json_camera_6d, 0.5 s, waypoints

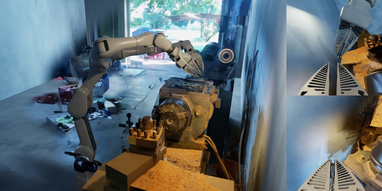R 347 -135 1594, 75 57 34, -66 65 37, 9. L 375 -168 1663, 12 62 -77, -89 42 20, 21. Base. Camera 905, 0 -94 -34
{"right": {"position": [0.347, -0.135, 1.594], "rotation": [0.015, 0.504, -0.863, -0.664, 0.651, 0.369], "gripper": 0.009}, "left": {"position": [0.375, -0.168, 1.663], "rotation": [-0.448, -0.662, -0.601, -0.886, 0.419, 0.199], "gripper": 0.021}, "base": [0.000, 0.000, 0.000]}

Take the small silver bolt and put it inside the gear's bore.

{"right": {"position": [0.347, -0.135, 1.594], "rotation": [0.016, 0.504, -0.864, -0.665, 0.650, 0.367], "gripper": 0.003}, "left": {"position": [0.356, -0.155, 1.643], "rotation": [-0.549, -0.603, -0.579, -0.833, 0.454, 0.316], "gripper": 0.021}, "base": [0.000, 0.000, 0.000]}
